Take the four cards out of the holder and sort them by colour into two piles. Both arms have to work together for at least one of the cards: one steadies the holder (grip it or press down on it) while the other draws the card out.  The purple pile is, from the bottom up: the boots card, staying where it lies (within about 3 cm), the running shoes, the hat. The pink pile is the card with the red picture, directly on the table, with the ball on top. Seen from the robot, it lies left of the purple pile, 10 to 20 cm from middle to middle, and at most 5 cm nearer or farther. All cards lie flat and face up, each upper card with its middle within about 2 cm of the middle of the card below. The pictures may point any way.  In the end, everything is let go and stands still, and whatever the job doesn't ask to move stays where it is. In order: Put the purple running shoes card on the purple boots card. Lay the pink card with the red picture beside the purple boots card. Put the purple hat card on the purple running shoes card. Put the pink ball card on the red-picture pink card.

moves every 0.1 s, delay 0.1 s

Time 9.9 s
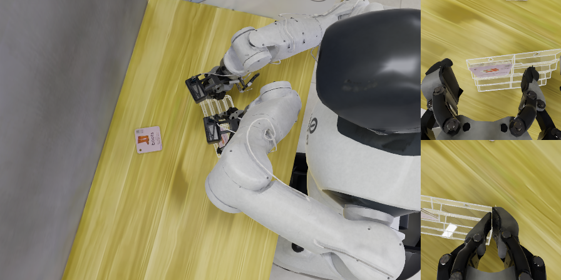C577 R496843362449582474455501589000e601806405 L507830330442581490482500598092e515728284

R503507500
R503507500
R504507500
R504507500
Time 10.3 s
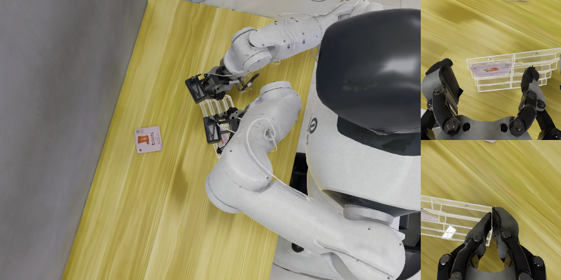C577 R495843362448581473455501589000e601806405 L507830330442581490482500598092e515728284

R504507500 L496509500500499501500
R504507500 L492518499499498502500
R504507500 L494524497
R504507500 L497524498500499501500
R504507500 L500518498
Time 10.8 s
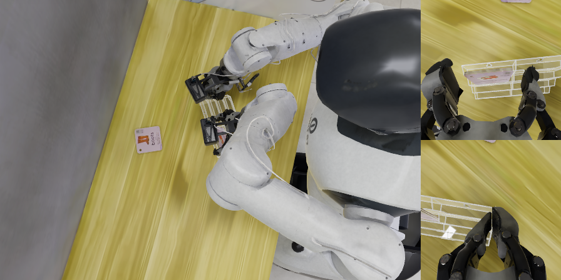C577 R495843362448581473455501589000e601806405 L504837330440579489480499598092e515732286

R504506500 L502513499
R504506500 L501507500499500500495
R504506500 L501503499499500500495
R504506500 L501501499500500500495
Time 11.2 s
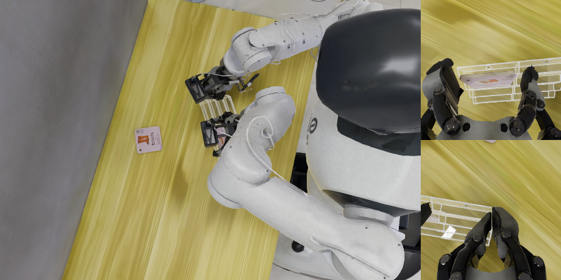C577 R495843362448581473455500589000e601806405 L504841330440579488480499598089e515736287

R504506500 L501501499500500500495
R504506500 L501501499500500500495
R504505500 L501501499500500499495
R504505500 L501501499500500499495
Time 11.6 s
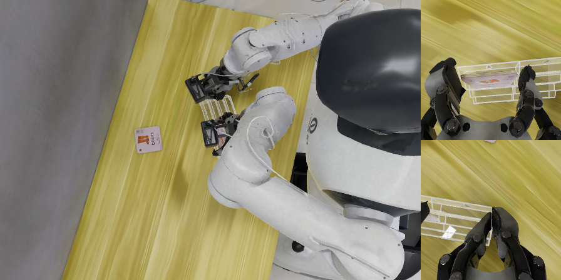C577 R495843362448581473455500589000e601806405 L504841329440579488480499598083e516736287

R504505500 L500500499500500500495
R503505500 L501500500500500500495
R503505500 L501500500500500500495
R503505500 L500500500500500500508
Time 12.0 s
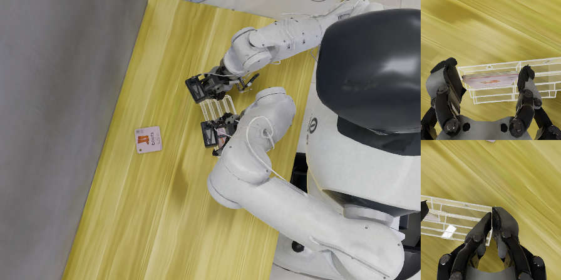C577 R495843362448581473455500589000e601806405 L504841329440579488480499598082e515736287

R503504500
R503504500
R503504500
R503504500
R503504500
R503504500
R503504500
R503505500 L499496500
R503505500 L497493499
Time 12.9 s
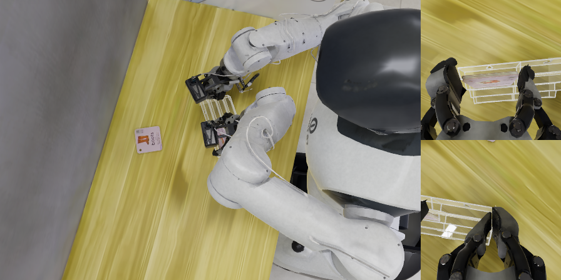C577 R495843362449582473455500589000e601806405 L504841329440579488480499598082e515735287

R503505500 L492484498
R503505500 L489477497
R503505500 L486470497502500496500
R503506500 L484466496503500492500
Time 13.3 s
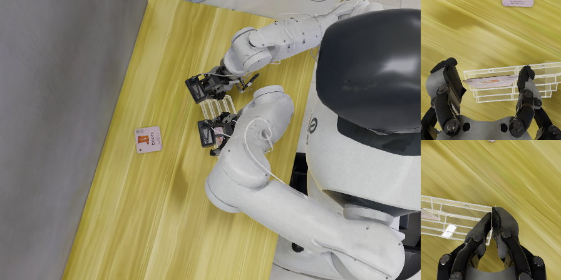C577 R495843362449582473455500589000e601806405 L502835328441580488481500598082e514731283

R503506500 L482465496504499492500
R503506500 L485469497504499493500
R503507500 L491482499502500496500
R504507500 L495492500e502490497
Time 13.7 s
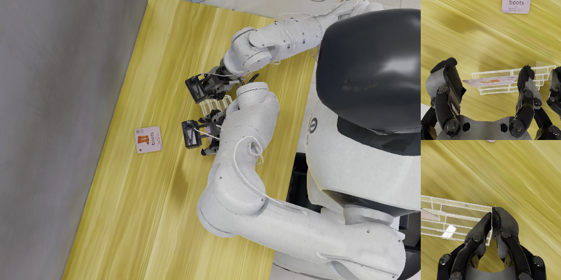C577 R495843362448581473455501589000e601806405 L496824326451587491480498598082e511722272

R504507500 Le503494502
R504507500 L498498500
R504506500
R504506500
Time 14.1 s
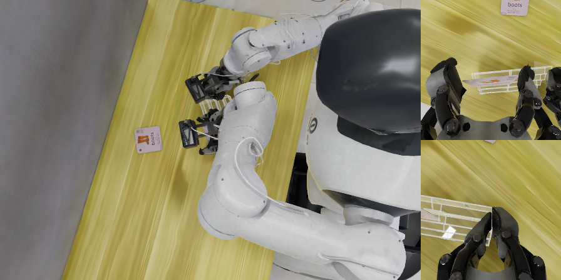C577 R495843362448581473455501589000e601806405 L496822327451587492480498598082e511720271

R504506500
R504506500
R500493505500501498514 L491495501499503498500
R496480511500502499507 L483489502499506495500
R481470524499509506533 L461502506500509497500
R471469534498516510527 L447519509501512499500e494515494
R469474539496520511540e501498502 L448539506500510499500e497519507
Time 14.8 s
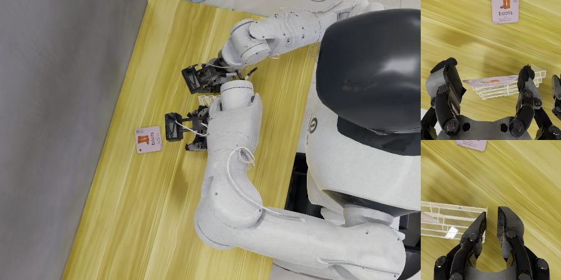C577 R491836368444579477463500593022e599805406 L485822329454589497493499600082e509722267

R468477540495522512540e501501498 L446542506499511502500
R470481541496521512540 L448545507499511501500
R471482538496520511540 L449545508499511499500e505528526
R480489527497515508540 L453541507499511499500e507530526
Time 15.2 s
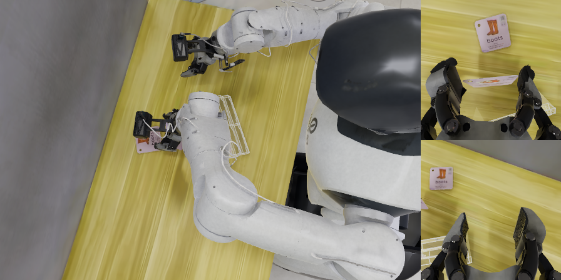C577 R478826384426567492491502600077e599806405 L465839334454589506511499599082e509732272

R486492517498510505536 L457537505499511500500
R494497508499504502522 L470530502499507500500
R498498503500501501509 L481524501499504501500
L486519502
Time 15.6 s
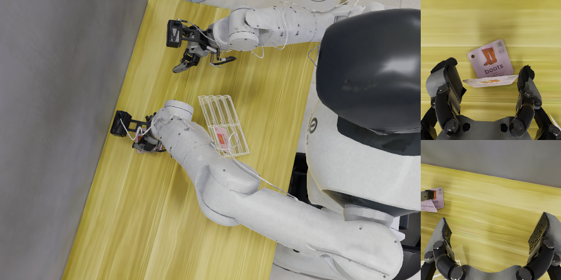C577 R474823390422562500503504600118e598807402 L451851336456589511524500597082e511743279

L487518501
L489515501
L491513501
L495508500500500500514e503516499
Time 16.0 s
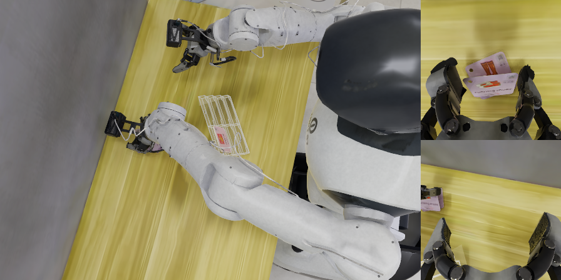C577 R474823390421562500503504600119e598807402 L445857338456589512526500597081e514753282

L498504499500500500510e500508497
L501502500501499499506
hold
hold
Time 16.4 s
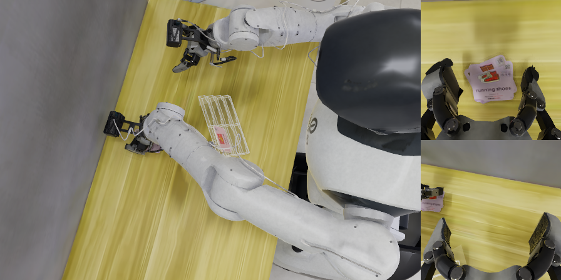C577 R474823391421562500503504600119e598807402 L444859338455589512526500597092e515756283

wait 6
L509489498501497501500
L517478497501495503500
L532465498501494504500
L542459498501492503500
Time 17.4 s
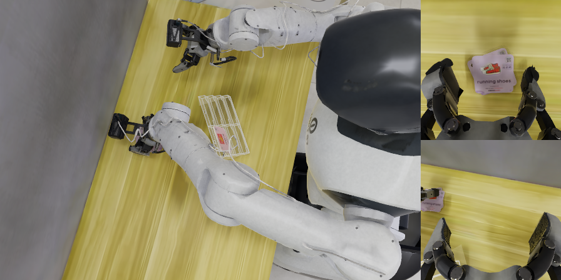C577 R474823391421562500503504600119e598807402 L449854336452587509519500598092e511749278

L551460498500492502500
L552463498500492502500
L557470498501491501500
L558473497501490501500e502478501
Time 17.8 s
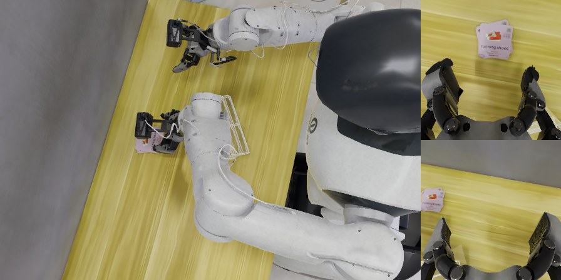C577 R474823391421562500503504600119e598807402 L467839333447585502504501600092e508737271

L561480497501490501500e508472517
L557481495499491505500
L556490495498492504500
L556496497499494503500
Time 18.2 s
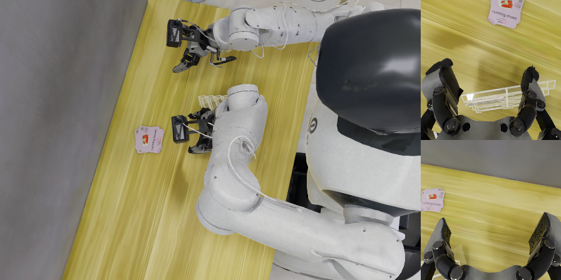C577 R474823391421562500503504600119e598807402 L488832331446584494488499599092e509730274

L541499499499496502500e513493525
L527501500499498501500e511494519
L509499501
L503500500
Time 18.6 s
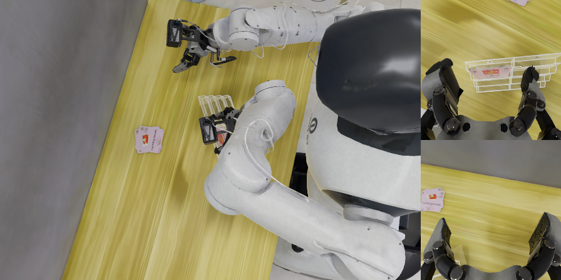C577 R474823391421562500503504600119e598807402 L506831330445582489480500598092e514728283

hold
hold
L497508500500501502500
L494517499499501504500
L496522498499500503500
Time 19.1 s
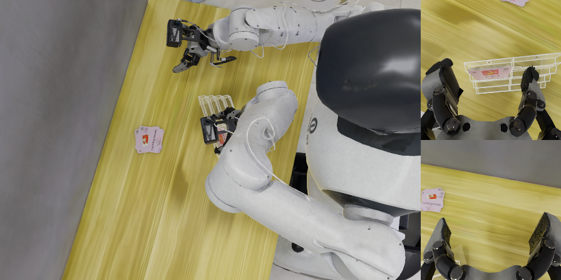C577 R474823391421562500503504600119e598807402 L505833330442581489481499598092e515729284

L498522499
L500516500
L501512500
L501506501500500500495
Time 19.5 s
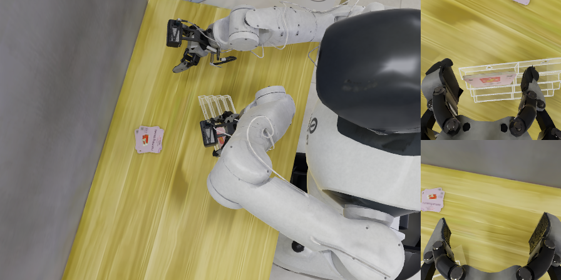C577 R474823391421562500503504600119e598807402 L504840330440580489481500598092e515734287

L501503500500500500495
L501501500500500500495e498505498
L501501500500500500495e498505498
L502501500500500499495
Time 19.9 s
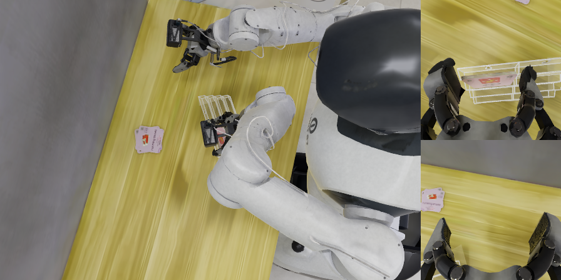C577 R474823391421562500503504600119e598807402 L504841330440579489481500598086e515736287

L501501500500500500495
L500500500500500500495
L500500500500500500495
L500500500500500500495
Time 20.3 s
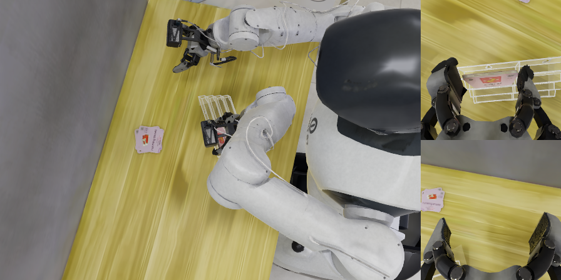C577 R474823391421562500503504600119e598807402 L504841330440579489481500598080e515736287

L500500500500500500495
L500500500500500500495
L500500500500500500508
hold
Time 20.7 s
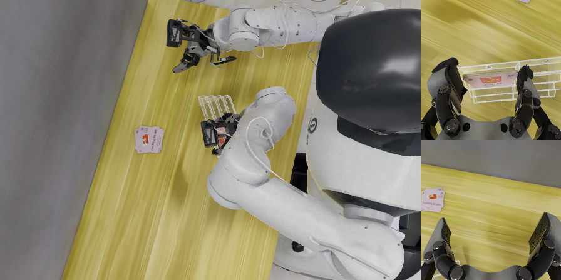C577 R474823391421562500503504600119e598807402 L504841330440579489481500598079e515736287

hold
hold
L499497499
L497494499
L494486498
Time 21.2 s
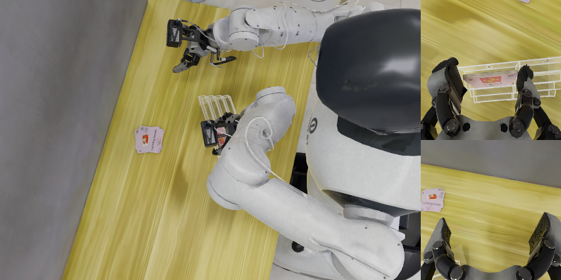C577 R474823391421562500503504600119e598807402 L504840329440579489481500598079e515735286

L491480498
L489476497501500496500
L489475497503500493500
L487475497504499492500
